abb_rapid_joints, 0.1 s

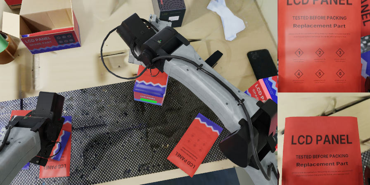R joints 39 143 143 -69 27 49, 481 -21 129, 53 -17 -83, -27 -96 2, 97. L joints -9 91 45 -40 -24 -78, 262 340 32, 13 39 -91, 94 -33 -1, 97. Camera 108 56 747, 37 -2 -93, -7 -100 0
T_ROB_R: MoveAbsJ [38.8,143.3,142.5,-68.7,27.3,49.1], vmax, fine, tool0;
T_ROB_R: g_MoveTo 97.2;
T_ROB_L: MoveAbsJ [-8.5,90.5,45.3,-40.5,-24.2,-78.1], vmax, fine, tool0;
T_ROB_L: g_MoveTo 97.3;

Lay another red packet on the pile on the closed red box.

T_ROB_R: MoveAbsJ [38.8,141.3,141.6,-69.3,27.7,48.5], vmax, fine, tool0;
T_ROB_R: g_MoveTo 98.2;
T_ROB_L: MoveAbsJ [-8.6,91.4,44.7,-39.1,-24.2,-78.1], vmax, fine, tool0;
T_ROB_L: g_MoveTo 98.2;
